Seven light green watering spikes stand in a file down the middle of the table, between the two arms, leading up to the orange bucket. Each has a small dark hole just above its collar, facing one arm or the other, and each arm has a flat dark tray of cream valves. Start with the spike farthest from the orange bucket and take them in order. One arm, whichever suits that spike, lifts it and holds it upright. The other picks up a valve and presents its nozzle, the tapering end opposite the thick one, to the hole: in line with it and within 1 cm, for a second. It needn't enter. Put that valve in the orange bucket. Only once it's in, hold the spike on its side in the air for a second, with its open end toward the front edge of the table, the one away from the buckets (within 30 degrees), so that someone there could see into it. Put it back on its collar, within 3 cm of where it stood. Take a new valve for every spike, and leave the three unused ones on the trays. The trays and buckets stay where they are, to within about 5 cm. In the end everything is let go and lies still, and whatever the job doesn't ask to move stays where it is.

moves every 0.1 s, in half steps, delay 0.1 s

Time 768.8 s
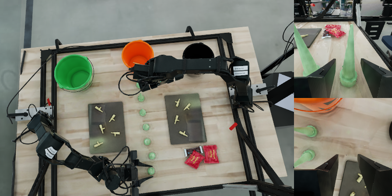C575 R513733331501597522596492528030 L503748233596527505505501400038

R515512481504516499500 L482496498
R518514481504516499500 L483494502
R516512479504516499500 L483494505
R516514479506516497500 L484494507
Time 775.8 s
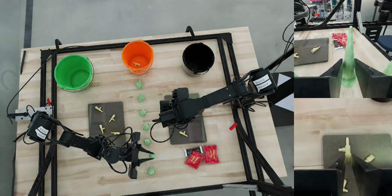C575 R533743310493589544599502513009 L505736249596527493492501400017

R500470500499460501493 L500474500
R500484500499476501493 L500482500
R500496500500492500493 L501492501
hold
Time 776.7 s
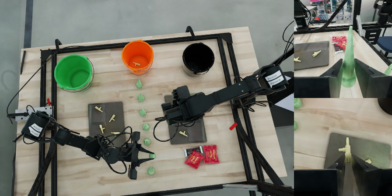C575 R532739308483590541594503534009 L505733249596527493492501400017

R444498410504444504493
R437496383504432504493
R439496362507424507493
R448496348508420509493
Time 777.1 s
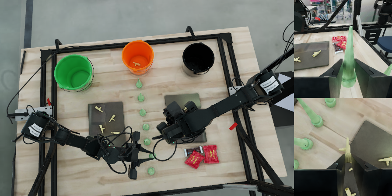C575 R520739286463588531570504572009 L505733249596527493492501400017

R461494345510422510493
R475492351510428510493
R489494365510438510493
R498498395507454510493
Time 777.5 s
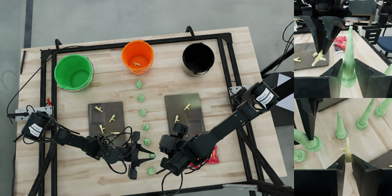C575 R515738256446583512525502597009 L505733249596527493492501400017

R501498436503472506493
R499500476501490501493
R500500494
hold
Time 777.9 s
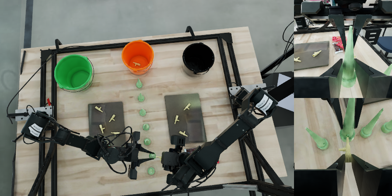C575 R515738248443582507513501599009 L505733249596527493492501400017

hold
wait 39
R506492500
R511482500
R514476498
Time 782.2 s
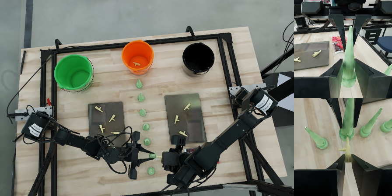C575 R516737248444582507513501599009 L505733249596527493492501400017

R514476498
R513476499
R513476499
R514476498
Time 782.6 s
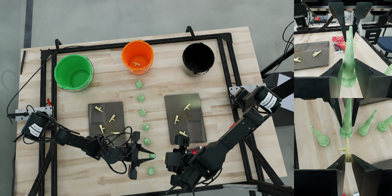C575 R519732248443582507513501599009 L505733249596527493492501400017

R514476498
R513476496
R513476499
R513476499
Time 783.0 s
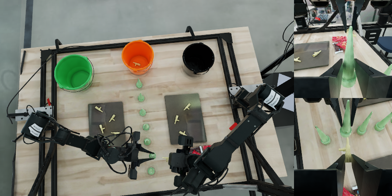C575 R522728247443582507513501599009 L505733249596527493492501400017

R513476499
R514476498
R513476499
R513476499
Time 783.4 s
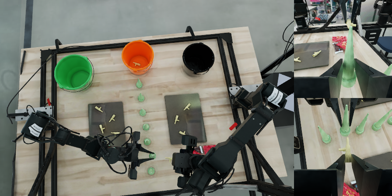C575 R525723247443582507513501599009 L505733249596527493492501400017

R511476498
R513476499
R514476498
R507484499
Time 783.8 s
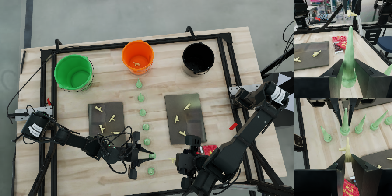C575 R527719247443582507513500599009 L505733249596527493492501400017

R503494497
hold
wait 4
R496500504
R481500515500502497493
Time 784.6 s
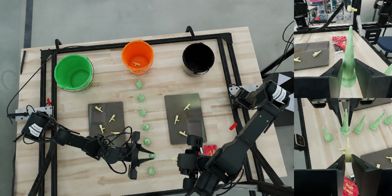C575 R527718246443582507513501599009 L505733249596527493492501400017

R462502530503504494493
R445502546504506493493
R431504564505506490493
R419506584503508489493
